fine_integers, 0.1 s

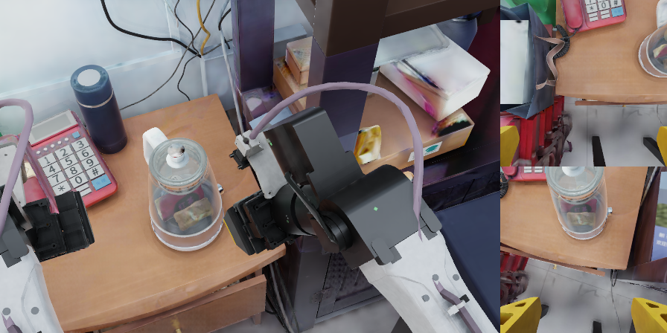R 232 -81 283, 55 21 -80, 27 -96 -7, 60. L 273 196 315, 46 1 -89, 1 -100 0, 94. Camera -98 55 916, 52 -19 -83, -34 -94 0
23177,-8081,28318,-28259,-3507,-9076,6014,27256,19620,31465,-30465,-203,-7448,9400

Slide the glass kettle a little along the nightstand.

26738,-6540,29312,-28232,-3257,-9463,5984,27258,19620,31467,-30465,-204,-7450,9400
